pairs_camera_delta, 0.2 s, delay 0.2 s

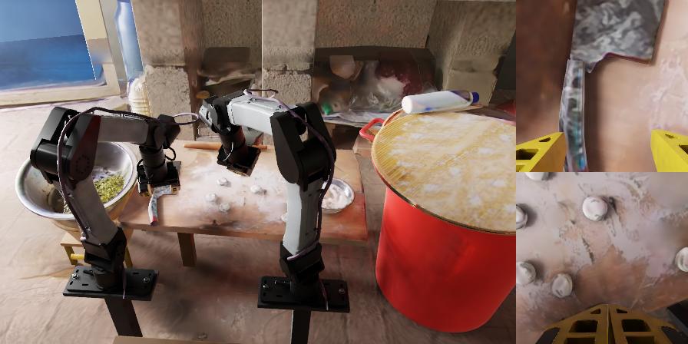R -36 0 1129, 17 56 81, 91 23 -35, 0. L -272 54 1189, -4 62 78, 97 -17 19, 54. Camera 839, -1 -79 -62

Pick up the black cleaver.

R: position x=-2 y=-11 z=-11 rotation rx=+4.4 ry=+3.0 rz=+1.3 | L: position x=-21 y=-9 z=+3 rotation rx=+4.7 ry=+1.6 rz=+3.6 grip=+1
